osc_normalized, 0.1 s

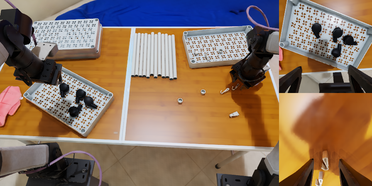R 380 -313 26, 2 1 -100, -78 -63 -2, 38. L 243 356 193, 21 5 -98, -6 -100 -6, 69. Camera -73 2 704, 49 9 -87, 10 -99 -5

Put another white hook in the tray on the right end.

[-0.001, -0.002, 0.002, 0.000, 0.000, 0.000, 0.14, 0.000, 0.000, 0.000, 0.000, 0.000, 0.000, -0.56]
